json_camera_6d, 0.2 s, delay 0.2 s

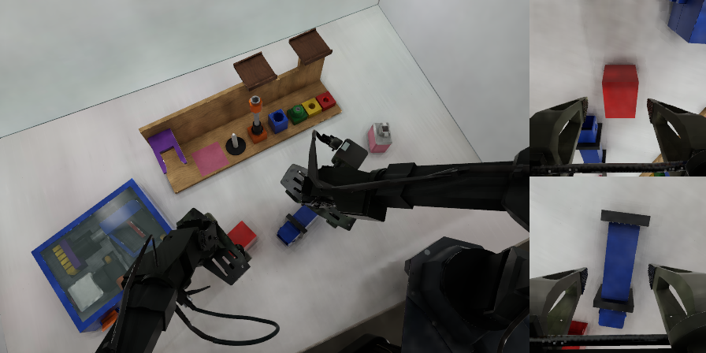R 106 55 707, 7 18 98, 79 59 -16, 64. L -73 138 679, 17 21 96, -69 -67 27, 67. Camera 763, -1 -35 -94
{"right": {"position": [0.106, 0.055, 0.707], "rotation": [0.606, -0.789, 0.100, 0.793, 0.587, -0.164], "gripper": 0.064}, "left": {"position": [-0.073, 0.138, 0.679], "rotation": [-0.700, 0.713, -0.027, -0.692, -0.670, 0.269], "gripper": 0.067}}

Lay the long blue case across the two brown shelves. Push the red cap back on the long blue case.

{"right": {"position": [0.102, 0.061, 0.708], "rotation": [0.710, -0.700, 0.076, 0.692, 0.674, -0.260], "gripper": 0.064}, "left": {"position": [-0.073, 0.138, 0.679], "rotation": [-0.699, 0.715, -0.027, -0.694, -0.668, 0.269], "gripper": 0.067}}
